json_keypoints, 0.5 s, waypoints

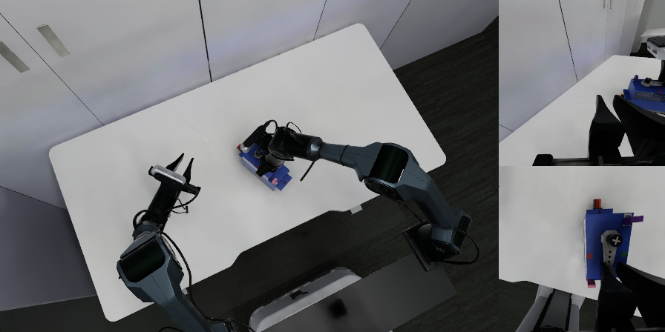R 379 -25 124, 7 2 -100, 40 -92 1, 23. L 469 202 192, 67 -69 -26, -73 -67 -13, 21. Camera 132 192 1229, 23 -13 -96, -43 -90 2
{"right": {"points": [369.9, -27.9, 244.0, 370.3, -5.5, 124.1, 387.2, -44.7, 124.5]}, "left": {"points": [387.8, 285.2, 222.9, 453.4, 188.3, 189.1, 483.8, 215.9, 194.5]}}

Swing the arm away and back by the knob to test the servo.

{"right": {"points": [370.4, -25.9, 249.8, 370.7, -2.1, 130.1, 388.1, -42.2, 130.2]}, "left": {"points": [388.1, 286.2, 222.7, 453.9, 189.5, 189.2, 483.6, 216.3, 194.3]}}
